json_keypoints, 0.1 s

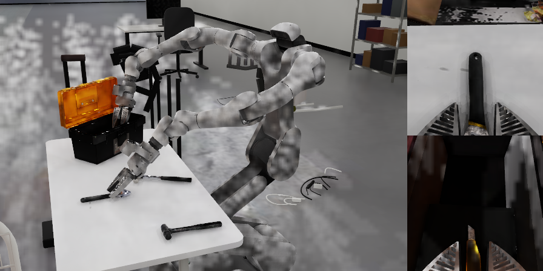R 276 -585 94, 40 27 -87, 55 -83 0, 32. L 478 -62 24, 70 -11 -70, -15 -99 0, 44. Base. Camera 907 1473 824, -45 -83 -34, -88 48 0
{"right": {"points": [227.9, -617.4, 199.3, 262.1, -563.5, 94.4, 290.9, -607.1, 94.4]}, "left": {"points": [393.7, -49.2, 108.7, 473.0, -93.8, 24.1, 482.9, -30.2, 24.3]}, "base": [0.0, 0.0, 0.000]}

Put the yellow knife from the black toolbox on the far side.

{"right": {"points": [227.6, -617.2, 194.4, 261.4, -563.0, 89.4, 290.6, -607.3, 89.4]}, "left": {"points": [393.7, -49.5, 108.9, 472.9, -94.6, 24.3, 483.0, -29.9, 24.5]}}
